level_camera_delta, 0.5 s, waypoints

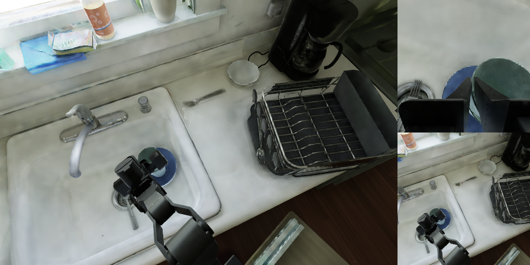R -216 772 277, -33 65 68, 78 -21 58, 3. Camera 750, 0 88 47, 100 0 0

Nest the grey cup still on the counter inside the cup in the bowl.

R501516500500500501527
